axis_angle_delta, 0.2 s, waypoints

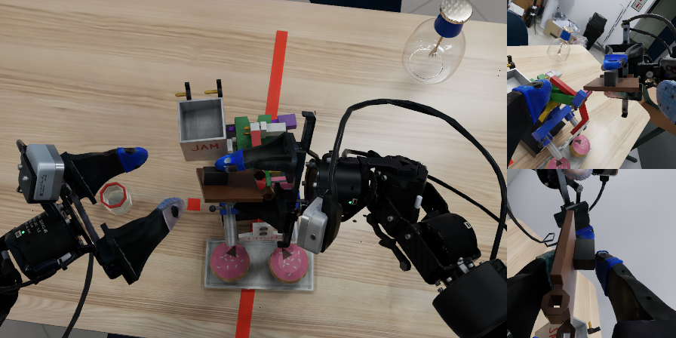R 247 34 297, -10 98 15, 67 -5 74, 25. L 233 94 319, 64 -77 -5, -66 -58 48, 89. Camera 60 -25 895, 32 4 -95, 12 -99 0

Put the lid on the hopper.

right position: 0.9 0.6 1.2; rotation: -0.20 -0.93 0.31 9.6; gripper: 1.1
left position: 1.5 0.7 2.3; rotation: 0.60 -0.65 -0.47 10.7; gripper: 8.9
